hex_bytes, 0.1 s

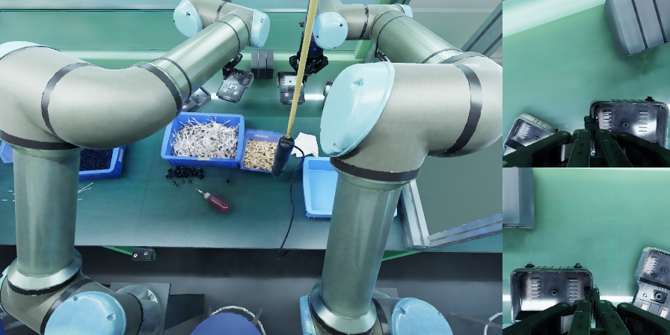R 184 656 677, 0 100 -1, 100 0 -1, 3. L -95 648 702, 0 100 0, 94 0 -35, 3. Camera 753, -1 90 44, 100 1 0

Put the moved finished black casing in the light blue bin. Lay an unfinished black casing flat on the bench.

6CC84C79D800800800FE86D379D7B08038037CDFFF
